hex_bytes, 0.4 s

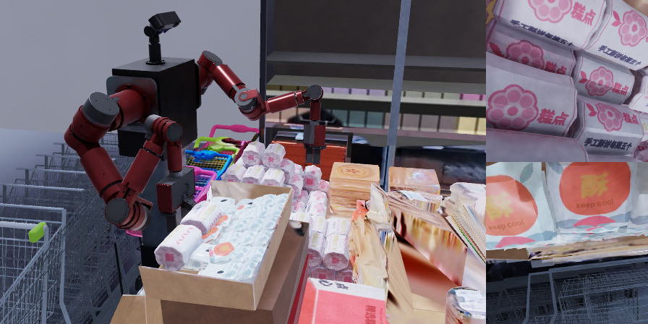R -188 693 1389, 2 100 0, -36 1 -93, 78. L 289 737 2038, -4 96 -28, 20 -26 -94, 78. Camera 954, 0 34 94, 100 0 0

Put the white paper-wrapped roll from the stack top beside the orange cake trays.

8008008008008008000066C0D0B86A55070ADC9035
